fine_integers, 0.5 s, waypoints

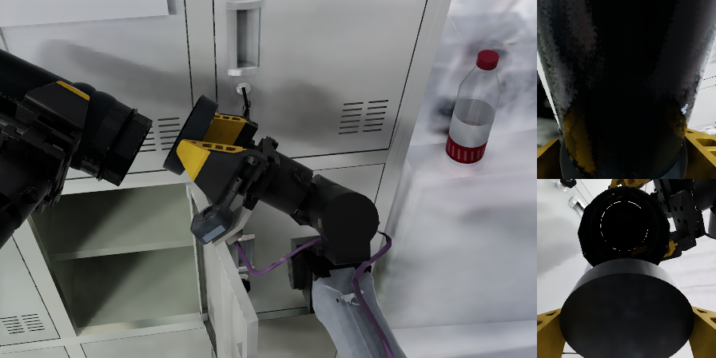R 240 -89 657, 35 84 40, -88 15 45, 86. L 266 41 669, 90 -43 -9, -9 -39 92, 74. Camera -230 -77 1112, 66 -13 -74, -16 -99 3
24013,-8946,65692,-4185,12199,14782,8608,26567,4134,66919,16812,6433,11319,7361

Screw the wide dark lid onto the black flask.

22904,-6085,62998,-2604,12106,15888,4543,26567,4134,66919,16812,6433,11319,3232
